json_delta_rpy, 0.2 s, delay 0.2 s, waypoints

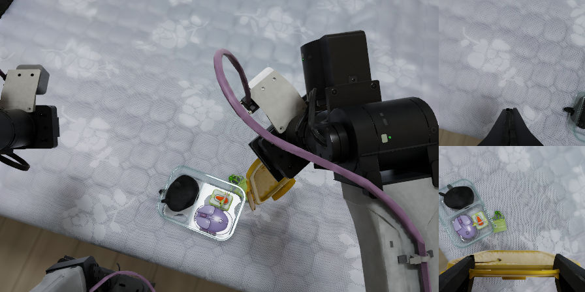R 308 -50 334, 31 33 -89, 84 -54 9, 63. L 249 340 269, 47 10 -88, 27 -96 3, 0. Camera 81 -24 806, 37 11 -92, 28 -96 0

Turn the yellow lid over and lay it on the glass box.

{"right": {"position": {"x": -3.0, "y": 66.6, "z": 27.4}, "rotation": {"roll": 7.5, "pitch": -3.9, "yaw": 3.1}, "grip": 0.67}, "left": {"position": {"x": 0.5, "y": -0.4, "z": -0.3}, "rotation": {"roll": 0.1, "pitch": 0.0, "yaw": 0.0}}}
